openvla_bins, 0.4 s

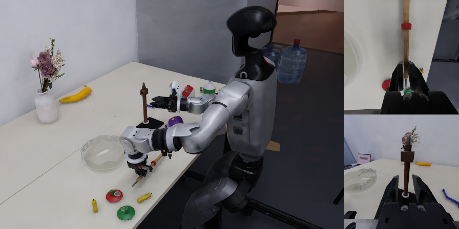R -73 -50 1178, -98 -10 15, 18 -52 83, 29. L -94 193 978, 11 73 67, 88 24 -41, 9. Camera 718, 0 -85 -52

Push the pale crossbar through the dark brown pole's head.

127 124 136 128 83 100 100 128 128 128 128 128 128 0
